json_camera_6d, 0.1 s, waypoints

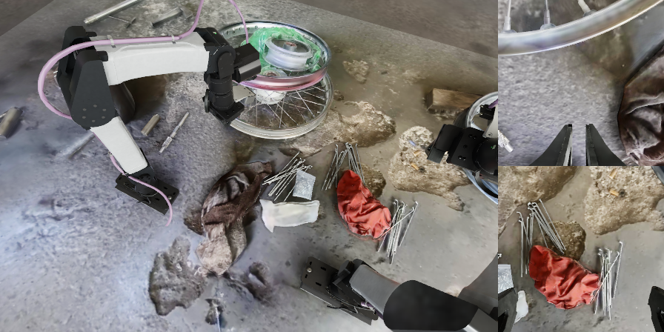R 408 -14 455, 21 2 98, 90 40 -20, 90. L -69 -131 688, 0 44 90, 69 65 -32, 9. Camera 714, 0 -44 -90
{"right": {"position": [0.408, -0.014, 0.455], "rotation": [0.394, -0.917, -0.068, 0.895, 0.400, -0.197], "gripper": 0.090}, "left": {"position": [-0.069, -0.131, 0.688], "rotation": [0.721, -0.621, 0.307, 0.693, 0.648, -0.316], "gripper": 0.009}}

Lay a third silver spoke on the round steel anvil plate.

{"right": {"position": [0.408, -0.014, 0.455], "rotation": [0.394, -0.917, -0.068, 0.895, 0.399, -0.197], "gripper": 0.090}, "left": {"position": [0.015, -0.105, 0.688], "rotation": [0.659, -0.699, 0.279, 0.749, 0.572, -0.335], "gripper": 0.010}}
